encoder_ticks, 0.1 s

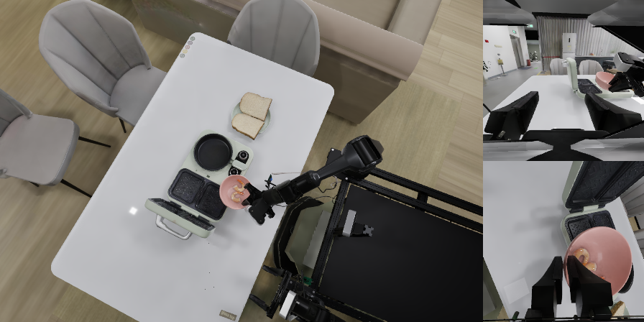R joints 53 106 -81 -19 34 -10, 335 66 137, 49 35 -80, 86 -35 37, 5. L joints 0 -1 3 5 4 -4, 184 286 193, 100 -3 -3, -3 -100 -4, 83. Camera 301 187 1202, 12 -24 -96, -90 -44 0
2655,3253,1129,1832,2430,1931,5,2044,2033,2085,2102,2094,2002,83

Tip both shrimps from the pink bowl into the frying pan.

2564,3268,1117,1790,2319,2077,0,2044,2033,2085,2102,2094,2002,83
